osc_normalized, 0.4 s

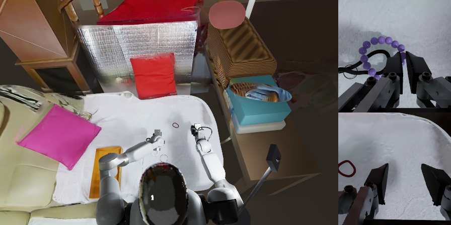R 662 -268 128, 87 0 -50, 0 -100 0, 44. L 593 27 28, 43 -6 -90, -14 -99 0, 9. Camera -90 -20 1433, 57 -3 -82, -10 -99 -3

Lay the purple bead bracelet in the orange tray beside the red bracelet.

[0.000, 0.000, 0.000, 0.000, 0.000, 0.000, 0.10, -0.022, 0.038, 0.129, 0.000, 0.000, 0.001, 0.90]
